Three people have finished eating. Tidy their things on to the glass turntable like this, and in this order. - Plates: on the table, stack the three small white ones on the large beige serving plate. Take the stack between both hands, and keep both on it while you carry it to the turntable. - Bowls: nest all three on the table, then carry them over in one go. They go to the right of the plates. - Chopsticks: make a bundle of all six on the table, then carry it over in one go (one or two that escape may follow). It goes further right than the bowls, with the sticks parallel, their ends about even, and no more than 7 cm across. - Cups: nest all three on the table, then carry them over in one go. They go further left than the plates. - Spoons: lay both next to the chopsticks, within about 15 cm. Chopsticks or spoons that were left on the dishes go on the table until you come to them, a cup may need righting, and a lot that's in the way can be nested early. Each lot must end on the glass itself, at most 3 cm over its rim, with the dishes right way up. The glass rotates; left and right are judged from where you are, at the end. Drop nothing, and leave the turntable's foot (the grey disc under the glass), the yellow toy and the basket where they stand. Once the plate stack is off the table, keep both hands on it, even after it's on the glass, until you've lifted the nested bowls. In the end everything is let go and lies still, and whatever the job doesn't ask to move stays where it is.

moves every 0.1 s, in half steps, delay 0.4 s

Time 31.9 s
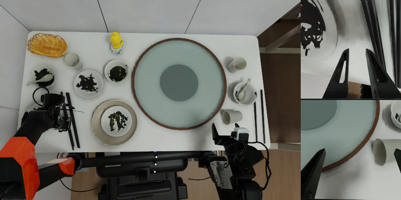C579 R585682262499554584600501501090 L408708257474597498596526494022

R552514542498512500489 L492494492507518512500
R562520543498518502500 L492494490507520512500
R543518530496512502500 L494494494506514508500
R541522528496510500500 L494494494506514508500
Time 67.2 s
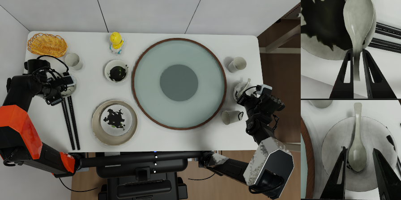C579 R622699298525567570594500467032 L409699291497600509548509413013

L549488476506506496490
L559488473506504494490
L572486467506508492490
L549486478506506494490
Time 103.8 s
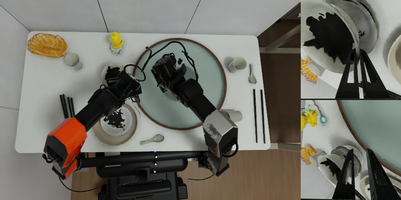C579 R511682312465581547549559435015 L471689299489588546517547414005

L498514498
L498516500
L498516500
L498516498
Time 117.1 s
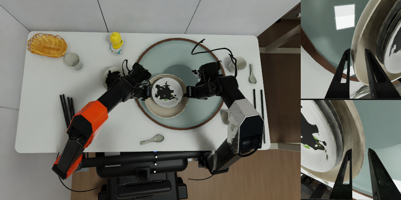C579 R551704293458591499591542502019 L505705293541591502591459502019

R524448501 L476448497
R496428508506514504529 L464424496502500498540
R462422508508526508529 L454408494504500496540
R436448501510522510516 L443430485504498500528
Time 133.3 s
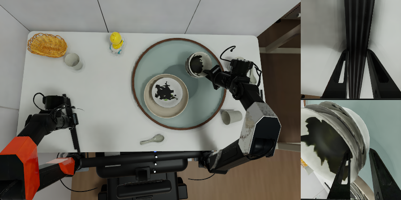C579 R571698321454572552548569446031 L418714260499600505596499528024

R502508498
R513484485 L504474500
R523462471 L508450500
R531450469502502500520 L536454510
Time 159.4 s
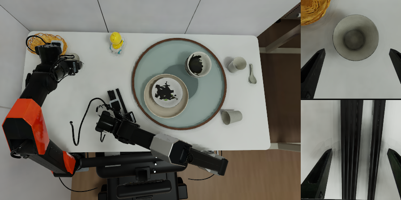C579 R476710268484592535592501539071 L419693326498582557600501502086

R500512504
R502514502
R502516502
R500500500
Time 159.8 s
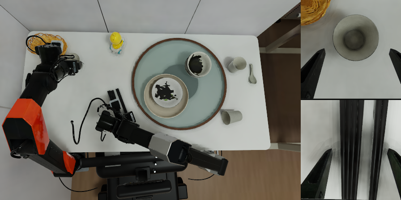C579 R476712268484592535592501539071 L419693326498582557600501502086

R500500500500500500500
hold
hold
hold
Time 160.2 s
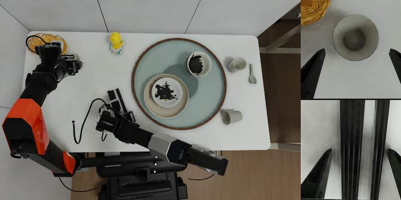C579 R476713269484592536592501539071 L419693326498582557600501502086

hold
R500500500500500500460
R500500500500500500460
R500500500500500500460
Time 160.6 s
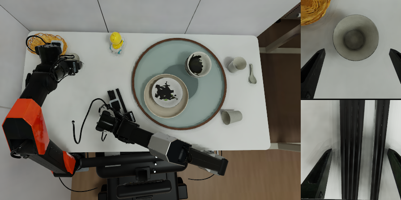C579 R476713269484592536592501539071 L419693326498582557600501502086

R500500500500500500462
R500500500500500500464
R500500500500500500464
R500500500500500500464
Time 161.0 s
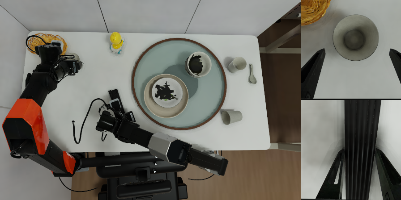C579 R476713269484592536592501539036 L419693326498582557600501502086

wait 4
R504468500
R508436500
R534414510
R559404521502500506490
R575422525502506504490
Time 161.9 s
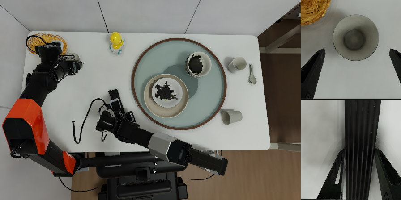C579 R476713269485592536592500539036 L419693326498582557600501502086

R575448521502512502490
R571464517500512500490
R548476512500508502490
R549474516502512502490
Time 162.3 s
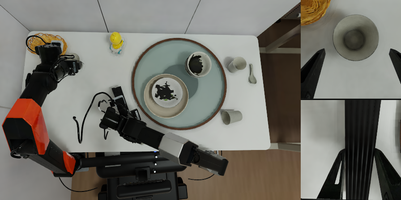C579 R484700270484592535592501539036 L419693326498582557600501502086

R559472519502516502490
R569468519502518502490
R551474514502514502490
R551478514502514502490
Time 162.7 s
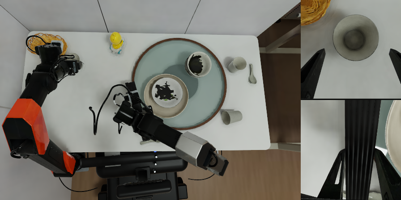C579 R496694274488593536595500532036 L419693326498582557600501502086

R561480517502516502490
R573474521502518502490
R551476516502514502490
R551480514502514502490
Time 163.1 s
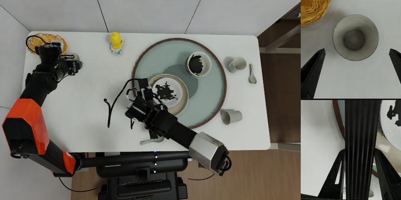C579 R507690276491593537597501523036 L419693326498582557600501502086

R563482517502516500490
R575478519502520500490
R553482514502514502490
R553486512500514502490
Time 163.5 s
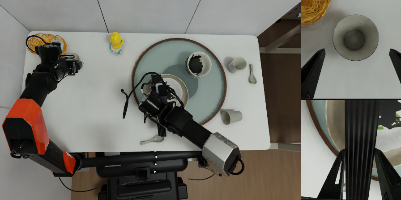C579 R518687279494592538599501513036 L419693326498582557600501502086

R565488517500518500490
R577484521502520500490
R555486513502514500490
R553490512502514500490
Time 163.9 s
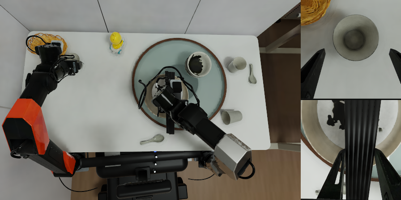C579 R530684283498592538600502502036 L419693326498582557600501502086

R563492515500516500490
R577492519500520502490
R555492515502514502490
R553498512502514500490
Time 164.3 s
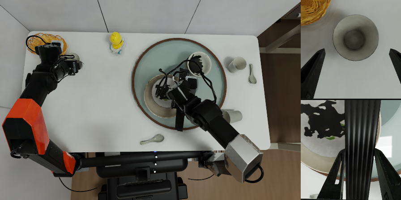C579 R542683286502592538600502491036 L419693326498582557600501502086

R561502517502516500490
R575504519502520500490
R553500514502514502490
R551510514502514502490
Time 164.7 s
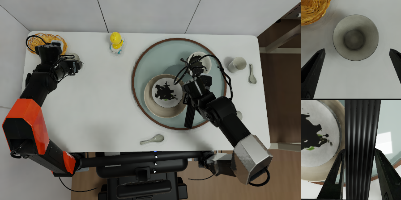C579 R554682288506593537598501481036 L419693326498582557600501502086

R559520517504516500490
R571526517502520500490
R550516510500514500490
R540528510502506500490
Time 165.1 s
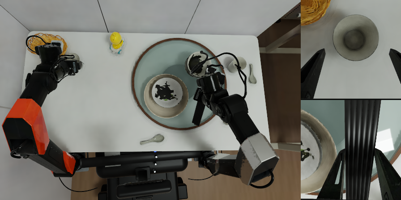C579 R566684291510593536596501471036 L419693326498582557600501502086

R539546514
R548556508500504500490
R534538506
R518536503
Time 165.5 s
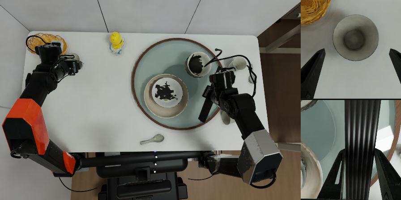C579 R576689294513593535592501462036 L419693326498582557600501502086

R508540504
R506540502
R506534500
R504524502
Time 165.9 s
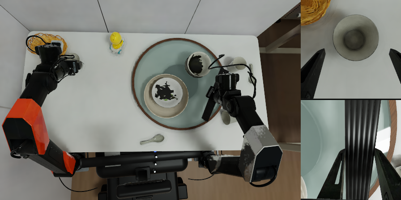C579 R583698296513592536592502461036 L419693326498582557600501502086

R504518502
R502510502
R502508502
R502510504
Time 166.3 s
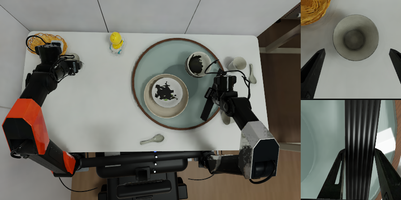C579 R584705296513592536592502461036 L419693326498582557600501502086

R500512504
R500514502
R500512500
R500510498
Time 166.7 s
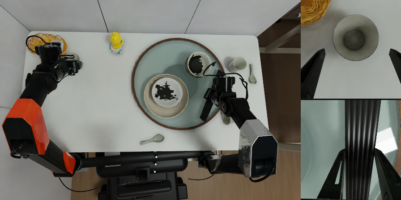C579 R584707296513592536592502461036 L419693326498582557600501502086

R500508498
R500508498
R500508496
R500508496
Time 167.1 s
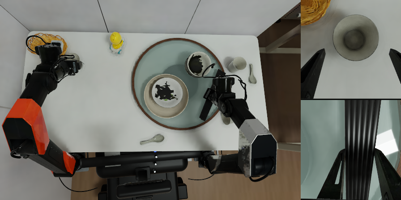C579 R584708297513592538592502461036 L419693326498582557600501502086

R500508496
R500508496
R500508496
R500508496496502500514
R500508496496502500507
R500508498
R500508496
R500508496
R500506496
